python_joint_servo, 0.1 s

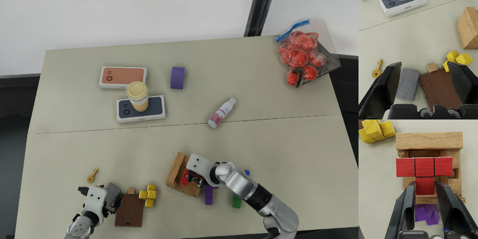R joints -69 -50 48 -6 53 66 30, 310 -36 93, 18 55 -81, 93 -36 -3, 23. L joints 15 53 42 -46 -67 66 -9, 249 217 127, 78 -29 -56, -35 -94 -1, 60. Camera 48 -8 1058, 43 3 -90, 3 -100 -2
right.servo_j([-1.207, -0.864, 0.846, -0.102, 0.927, 1.155, 0.528])
right.gripper.move(0.023)
left.servo_j([0.266, 0.917, 0.742, -0.809, -1.165, 1.145, -0.161])
left.gripper.move(0.060)

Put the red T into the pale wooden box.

right.servo_j([-1.269, -0.810, 0.886, -0.055, 0.891, 1.185, 0.530])
right.gripper.move(0.009)
